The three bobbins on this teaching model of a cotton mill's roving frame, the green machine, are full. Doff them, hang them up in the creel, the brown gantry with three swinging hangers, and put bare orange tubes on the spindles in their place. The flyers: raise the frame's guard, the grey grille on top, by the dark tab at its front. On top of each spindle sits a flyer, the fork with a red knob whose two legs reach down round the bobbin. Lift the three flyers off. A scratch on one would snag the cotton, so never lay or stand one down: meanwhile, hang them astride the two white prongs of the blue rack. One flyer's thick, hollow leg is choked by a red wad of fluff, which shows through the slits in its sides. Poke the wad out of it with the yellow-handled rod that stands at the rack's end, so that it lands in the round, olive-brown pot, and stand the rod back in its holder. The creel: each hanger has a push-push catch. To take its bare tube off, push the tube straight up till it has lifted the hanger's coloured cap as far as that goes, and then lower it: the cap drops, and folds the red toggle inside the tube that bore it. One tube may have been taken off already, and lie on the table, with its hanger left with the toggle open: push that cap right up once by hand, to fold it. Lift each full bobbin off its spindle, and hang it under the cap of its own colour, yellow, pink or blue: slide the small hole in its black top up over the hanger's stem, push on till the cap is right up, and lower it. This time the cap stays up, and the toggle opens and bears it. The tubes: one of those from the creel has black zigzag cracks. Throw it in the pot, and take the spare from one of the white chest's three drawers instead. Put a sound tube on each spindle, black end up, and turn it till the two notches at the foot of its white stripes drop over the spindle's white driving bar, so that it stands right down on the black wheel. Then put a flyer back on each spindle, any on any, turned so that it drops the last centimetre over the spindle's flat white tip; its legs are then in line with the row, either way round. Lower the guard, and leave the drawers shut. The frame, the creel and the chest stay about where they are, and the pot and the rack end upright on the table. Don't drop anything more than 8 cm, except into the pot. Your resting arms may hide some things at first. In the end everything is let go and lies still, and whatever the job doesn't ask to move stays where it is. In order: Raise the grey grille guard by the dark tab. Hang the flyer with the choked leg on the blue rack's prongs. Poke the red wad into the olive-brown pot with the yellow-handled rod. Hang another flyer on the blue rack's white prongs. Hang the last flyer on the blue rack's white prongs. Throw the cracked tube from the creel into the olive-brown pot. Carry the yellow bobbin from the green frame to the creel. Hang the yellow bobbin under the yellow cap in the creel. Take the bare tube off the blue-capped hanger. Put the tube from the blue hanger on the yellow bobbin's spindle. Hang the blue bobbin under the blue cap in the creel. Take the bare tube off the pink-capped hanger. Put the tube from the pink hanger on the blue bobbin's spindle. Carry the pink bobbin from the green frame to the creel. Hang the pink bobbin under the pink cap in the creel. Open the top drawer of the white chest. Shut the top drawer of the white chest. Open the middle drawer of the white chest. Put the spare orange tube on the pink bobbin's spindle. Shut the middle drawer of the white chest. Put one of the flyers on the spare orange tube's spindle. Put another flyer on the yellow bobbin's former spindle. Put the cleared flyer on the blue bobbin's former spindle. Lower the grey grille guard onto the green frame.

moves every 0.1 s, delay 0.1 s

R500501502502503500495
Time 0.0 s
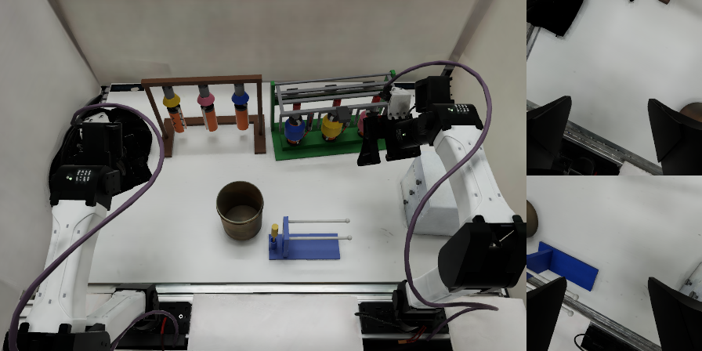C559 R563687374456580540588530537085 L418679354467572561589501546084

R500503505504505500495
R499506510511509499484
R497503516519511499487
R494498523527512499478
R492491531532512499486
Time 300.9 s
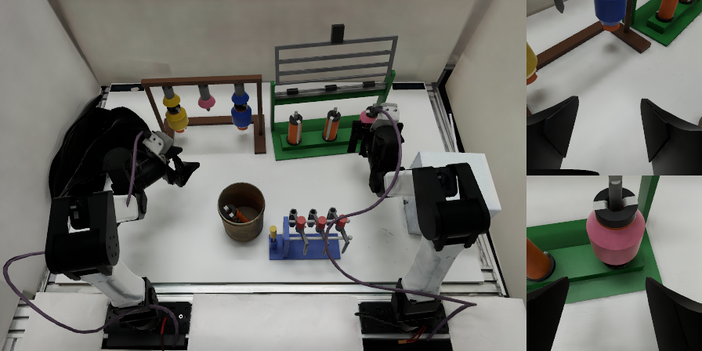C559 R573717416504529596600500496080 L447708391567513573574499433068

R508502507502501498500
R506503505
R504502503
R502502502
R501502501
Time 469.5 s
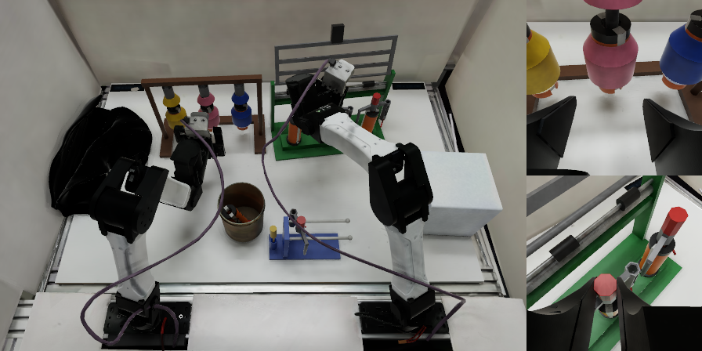C559 R550694426559528576579499439020 L456713416506508600600499494073

R500502499
R500502499
R500502499
R500502499
R500502499
R500502499
R500502499
R500502499
R500502499
hold
R500501500499500499527
R500501500499500499528
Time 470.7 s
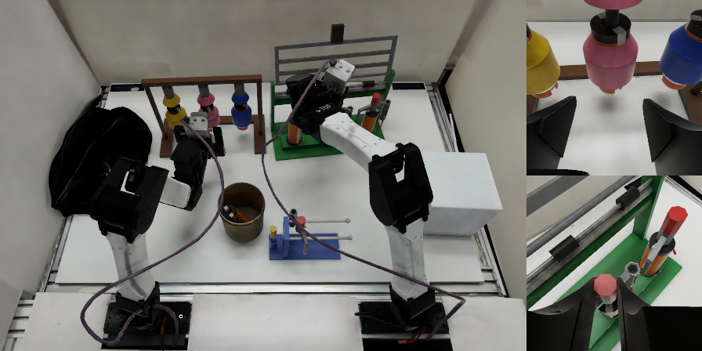C559 R550694426559529576579500439020 L456713416506508600600499494073

R500501500499500500525
R498494503503500502500
R497488505506500503500
R497487505507500503500
R497487505506500503500
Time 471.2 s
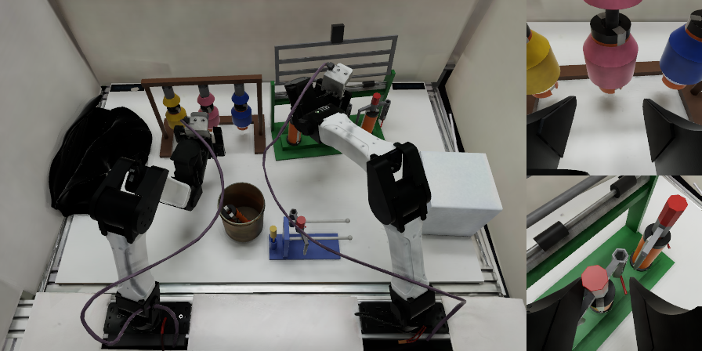C559 R550698425560531574579493439046 L456713416506508600600499494073

R498488505506500503500
R499490503504500502500
R500491502503500501500
R500493500
R500494499
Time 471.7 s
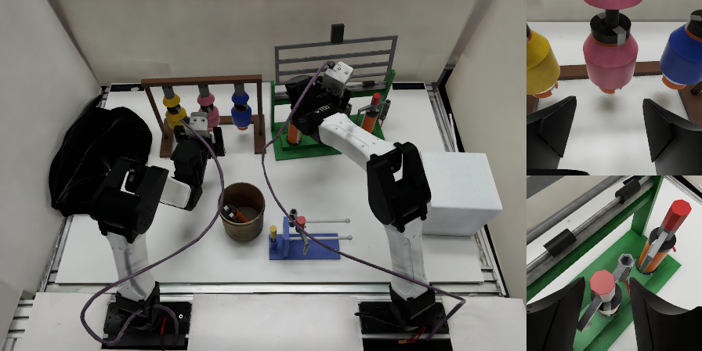C559 R550697426559530575579498439046 L456713416506508600600499494073

R501495499
R501495499
R502495499
R501496499
R501496499
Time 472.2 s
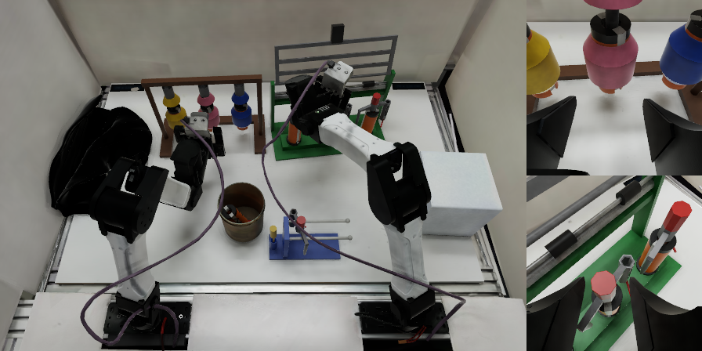C559 R550696426559529575579497439046 L456713416506508600600499494073

R500497499
R500498499
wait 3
R498497495501502501500
R496493491503503502500
R488486482500501501500
